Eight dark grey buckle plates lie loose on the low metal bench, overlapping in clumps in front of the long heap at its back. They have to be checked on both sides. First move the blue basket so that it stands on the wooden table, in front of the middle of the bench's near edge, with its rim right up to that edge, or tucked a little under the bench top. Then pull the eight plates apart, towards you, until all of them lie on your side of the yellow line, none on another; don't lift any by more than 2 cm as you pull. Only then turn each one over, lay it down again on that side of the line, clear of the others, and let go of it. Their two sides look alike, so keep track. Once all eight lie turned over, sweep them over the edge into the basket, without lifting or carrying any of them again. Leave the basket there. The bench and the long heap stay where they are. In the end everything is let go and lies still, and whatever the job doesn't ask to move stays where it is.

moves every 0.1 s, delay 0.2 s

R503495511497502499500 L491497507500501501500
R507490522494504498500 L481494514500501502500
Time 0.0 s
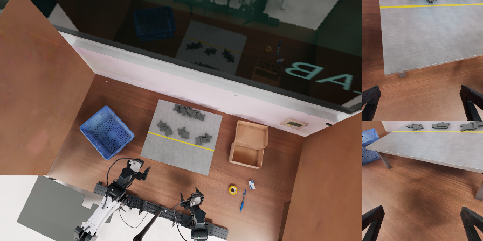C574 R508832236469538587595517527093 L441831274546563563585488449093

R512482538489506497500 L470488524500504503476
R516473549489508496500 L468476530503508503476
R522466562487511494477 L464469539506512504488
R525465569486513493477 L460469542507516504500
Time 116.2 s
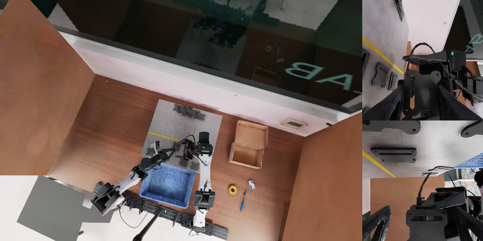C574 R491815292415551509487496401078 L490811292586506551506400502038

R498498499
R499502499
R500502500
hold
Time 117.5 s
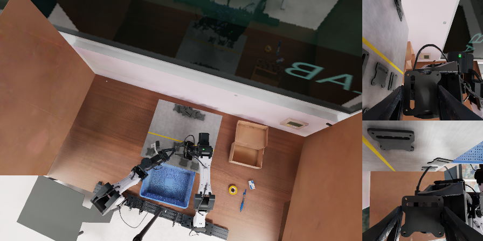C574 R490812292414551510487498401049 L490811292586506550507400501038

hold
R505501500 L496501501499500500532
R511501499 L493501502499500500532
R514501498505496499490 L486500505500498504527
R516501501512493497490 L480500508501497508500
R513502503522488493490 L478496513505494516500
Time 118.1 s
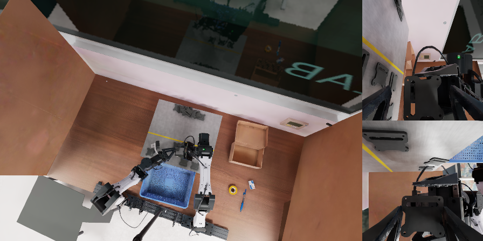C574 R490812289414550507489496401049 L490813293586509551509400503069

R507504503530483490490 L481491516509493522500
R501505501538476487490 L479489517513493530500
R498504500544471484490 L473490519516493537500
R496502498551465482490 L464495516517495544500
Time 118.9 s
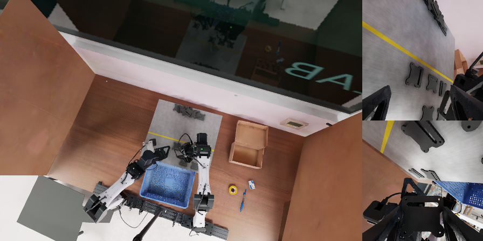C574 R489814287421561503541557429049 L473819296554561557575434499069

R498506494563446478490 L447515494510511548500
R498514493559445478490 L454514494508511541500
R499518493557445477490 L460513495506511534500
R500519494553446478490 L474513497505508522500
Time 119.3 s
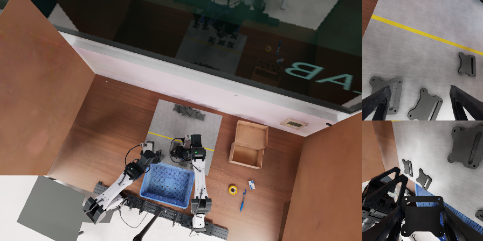C574 R486816286430571506571570501049 L457826292524579557597480487069

R501518494550447478490 L484517498503505513500
R503517495546451480490 L489523497501502508500
R503517495541454480490 L491526495499500505500
R504515496535460482490 L492524495498500504500
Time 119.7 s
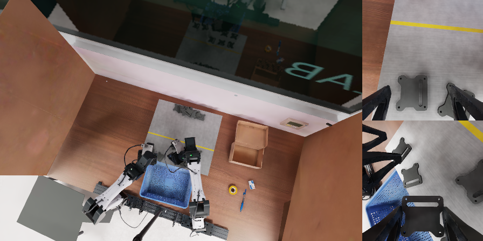C574 R483823284439578509562541567049 L452828292516579559598496479069

R504513497530465484490 L492523495498500504500
R505512498521476488490 L493520495498500503500
R506512499515484491490 L493518495497499503500
R505511500509492494490 L493516495497499503500
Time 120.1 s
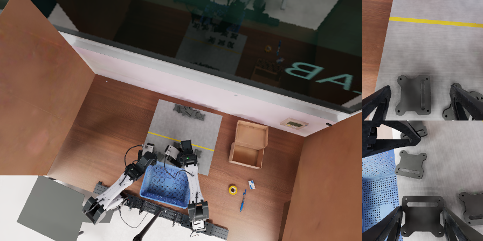C574 R483829282445583511533509594049 L452831292516578560598497478069

R505510500506496496490 L493515495497499503500
R504507500505498497490 L493515495497499503500
R504507500503499497490 L493515495497499503500
R503503500503500497490 L495512496498499503500
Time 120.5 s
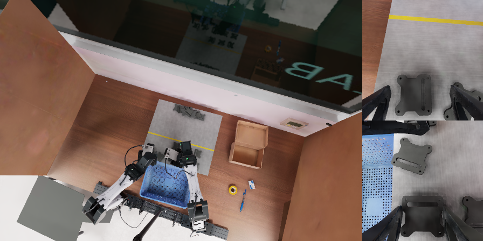C574 R483833282446583512528505596049 L451833292515579559598498478069

R503500501503501498490 L497508498
R503500500502501498490 L498504499
R504500499502501497490 L499503499
R504500500502501497490 L499503499
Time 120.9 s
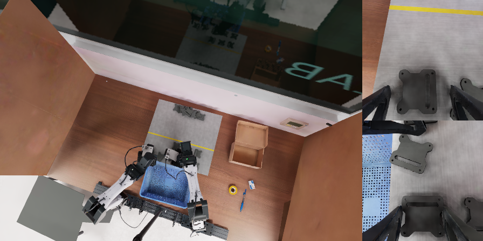C574 R483834282446583512528504596049 L451834291513580559598499479069

R504500500502501497490 L499503499
R503500500 L499503499
R503500500 L499503499
L499503499
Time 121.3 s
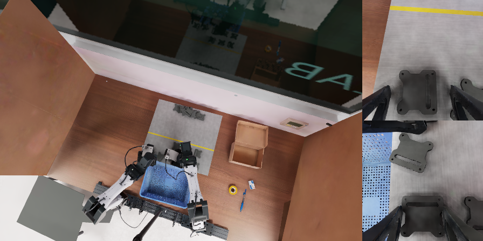C574 R484834282447584513528502596049 L450834291513580559598499479069

L499503499
L499503499
L499503499
L499503499
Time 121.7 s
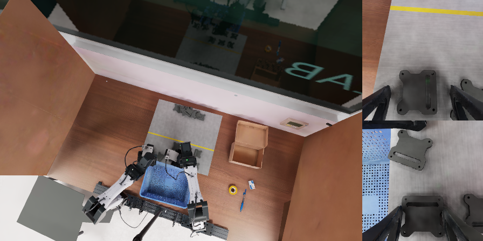C574 R484834282449585514528501596049 L450834291513580559598499479069

R499488500500500501516 L499503499499500499489
R499477500500500501516 L499502499499500498489
R499468502501500501514 L499503498498500498460
R498461507504500501500 L498502498498500499460
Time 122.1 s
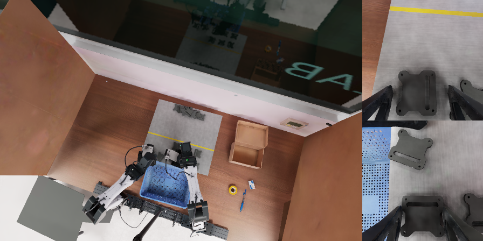C574 R485833281449585511528504596063 L451834292514579559598498479059

R499468507499506503500 L498501498498500500460
R500476507494511505500 L498501498498500500460
R501481506486521509500 L498495498499500500460
R502483507480529512500 L499489499
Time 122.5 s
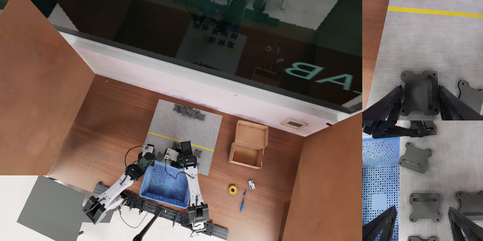C574 R485824281449585512531505595063 L451834292515579559598497479042

R503483508472537515515 L499472499
R506484511466544518515 L500456500
R507486513460549519507 L511449504501500488490
R507489512455553521500 L524444510503499477490
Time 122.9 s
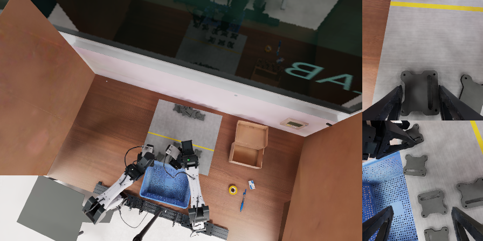C574 R486817282443582511561533572078 L449832289510584553598502479042

R508489513451555522500 L535443509501498463490
R508489513447557523500 L541443507498497455490
R509492514444557523500 L550443506497496445490
R509495514442556523500 L556444503494497439490
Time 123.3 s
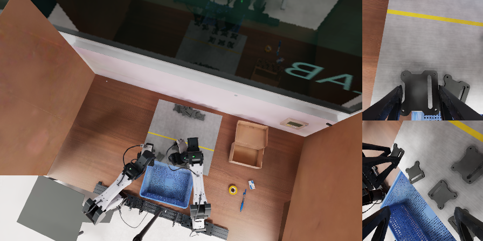C574 R488813283436576508576562519078 L455825290526581552596480482042

R510498513441554522500 L556456497491498437490
R510500513441553522500 L553471490486500438490
R511502514443549521500 L549481488483501441490
R511504513443546521500 L547487487481502445490
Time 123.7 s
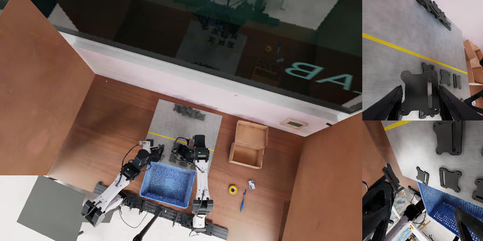C574 R492811286426567506554564445078 L473813295566549556567427485042

R511507513447540520500 L542496487480504454490
R511508511450536519500 L536499488481504461490
R509507510457530517500 L524495492486503473490
R508508509462526515500 L514493495490502482490
